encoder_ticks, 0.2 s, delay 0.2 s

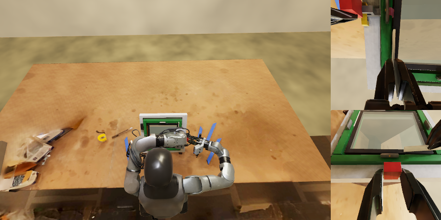R joints -25 -74 19 19 12 -66 31, 276 -157 162, 41 88 -24, 50 1 87, 22. L joints -141 15 -94 11 6 3 -76, 311 -96 230, 68 -2 -73, 1 100 -1, 2. Camera -81 -14 1034, 55 0 -84, 0 -100 0
1762,1206,2268,2262,2189,1298,2396,22,447,2224,976,2171,2112,2083,1182,2

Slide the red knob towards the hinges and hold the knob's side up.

1753,1199,2267,2209,2194,1355,2387,0,440,2223,964,2175,2093,2081,1193,0
